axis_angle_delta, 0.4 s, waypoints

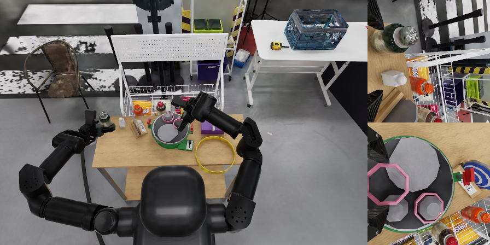R 565 -25 249, 13 40 -91, 95 -31 0, 67. L 601 408 224, 77 -16 -62, -21 -98 0, 93. Camera -147 -31 1361, 54 -1 -84, -2 -100 1

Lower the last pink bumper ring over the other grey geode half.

right position: 3.2 -0.2 0.0; rotation: -0.06 0.02 -1.00 0.5; gripper: 6.1
left position: 0.0 3.0 -0.6; rotation: 0.10 -0.38 0.92 0.4; gripper: 9.2
